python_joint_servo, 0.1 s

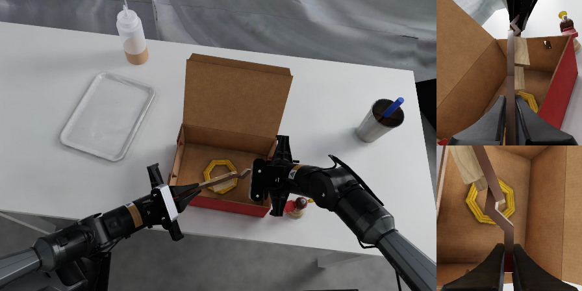R joints 24 82 -49 19 33 -79, 264 -76 162, 35 44 -83, 91 7 42, 6. L joints -46 64 -13 13 -27 15, 203 65 155, 61 -72 -34, -78 -45 -44, 7. Camera -2 14 851, 42 2 -91, 14 -99 5
right.servo_j([0.414, 1.424, -0.855, 0.327, 0.569, -1.375])
right.gripper.move(0.006)
left.servo_j([-0.805, 1.124, -0.229, 0.234, -0.463, 0.262])
left.gripper.move(0.007)

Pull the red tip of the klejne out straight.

right.servo_j([0.377, 1.503, -0.990, 0.325, 0.692, -1.601])
right.gripper.move(0.000)
left.servo_j([-0.803, 1.126, -0.236, 0.217, -0.450, 0.278])
left.gripper.move(0.000)
